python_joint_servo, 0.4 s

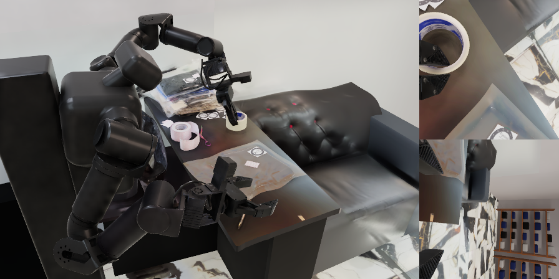R joints 27 -9 -51 -160 -32 56 35, 371 -331 165, 93 25 -26, 26 -97 1, 103. L joints 61 124 64 -102 124 58 25, 489 220 68, 30 -17 -94, -50 -87 0, 13. Camera -24 -1018 844, 26 80 -54, 95 -30 0
right.servo_j([0.475, -0.150, -0.892, -2.797, -0.560, 0.986, 0.616])
right.gripper.move(0.103)
left.servo_j([1.056, 2.170, 1.116, -1.780, 2.172, 1.014, 0.430])
left.gripper.move(0.013)

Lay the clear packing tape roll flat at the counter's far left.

left.servo_j([1.113, 2.191, 1.106, -1.776, 2.133, 0.958, 0.420])
left.gripper.move(0.000)
